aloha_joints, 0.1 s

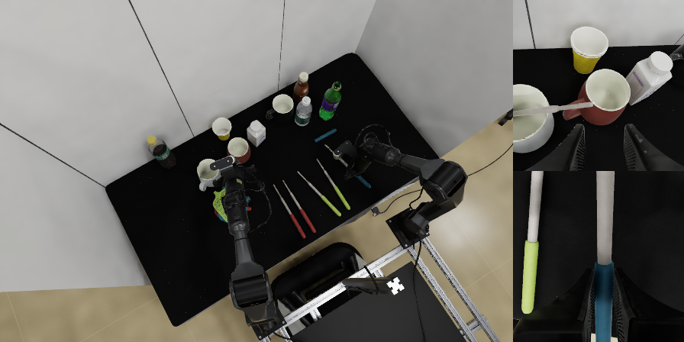R joints 15 96 -50 0 50 -1, 257 -239 72, -4 1 -100, 25 -97 -2, 13. L joints -18 96 -70 -12 20 -1, 454 155 209, 67 -29 -68, -18 -96 23, 29. Camera 85 254 1362, 26 -13 -96, -49 -87 -1
[-0.312, 1.675, -1.228, -0.211, 0.350, -0.022, 0.29, 0.265, 1.677, -0.868, 0.007, 0.876, -0.010, 0.13]

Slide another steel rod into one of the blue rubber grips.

[-0.210, 1.750, -1.358, -0.439, 0.558, -0.277, 0.27, 0.289, 1.695, -0.769, 0.010, 0.780, 0.173, 0.00]
